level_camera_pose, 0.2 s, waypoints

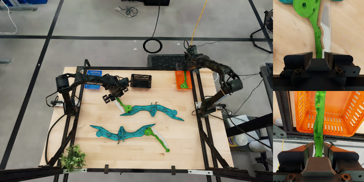R 376 957 632, -8 92 38, -99 -3 -14, 17. L -134 1006 404, 6 100 -1, -84 4 -54, 27. Camera 1035, 1 91 42, 100 -1 0
R594739408492592538401497486017 L467751351506600499416504446027

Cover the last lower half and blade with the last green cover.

R594728407492592538401498486000 L466744351505600499416504446028
